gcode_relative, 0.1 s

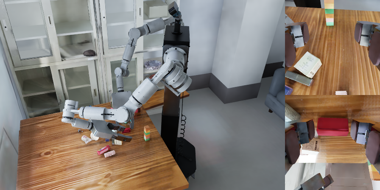R 332 243 26, -22 62 -75, -94 -33 0, 83. L 293 406 124, -68 -46 -57, -54 84 -3, 102. Base. Camera 13 1723 1367, 11 -82 -56, -99 -13 0

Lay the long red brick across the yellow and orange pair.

T1 G91 G1 X0.1 Y-0.4 Z-0.4 A0.0 B0.0 C0.0 S80.1
T2 G91 G1 X0.0 Y0.0 Z0.0 A0.0 B0.0 C0.0 S101.9
